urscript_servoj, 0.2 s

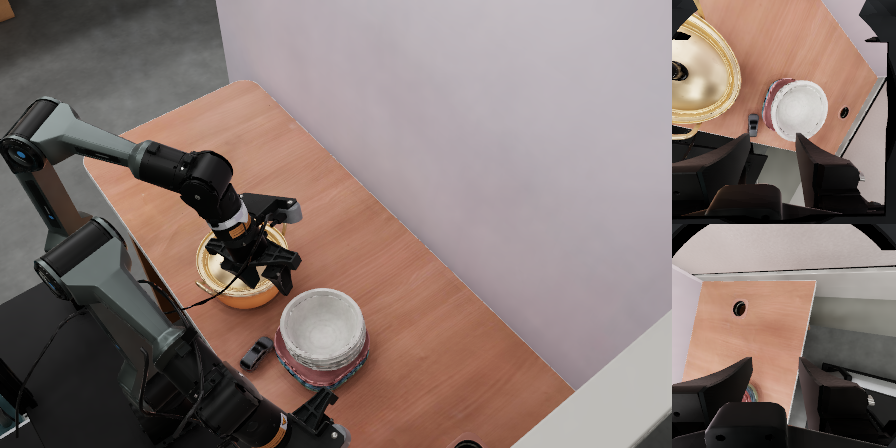R joints -78 72 -47 21 51 -6, 121 -400 148, 37 -26 -89, -92 -20 -32, 59. L joints -55 91 -75 -4 60 -80, 216 -137 182, 16 -30 -94, 44 -83 34, 59. Camera -38 -667 1086, 36 49 -79, 81 -59 0
servoj([-1.3648, 1.2636, -0.8179, 0.3751, 0.8815, -0.1072]) # right
rq_move(104) # right
servoj([-0.9622, 1.5808, -1.3026, -0.0770, 1.0419, -1.3884]) # left
rq_move(104) # left

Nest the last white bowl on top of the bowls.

rq_move(102) # right
servoj([-0.9616, 1.5710, -1.3127, -0.0619, 1.0544, -1.3977]) # left
rq_move(101) # left
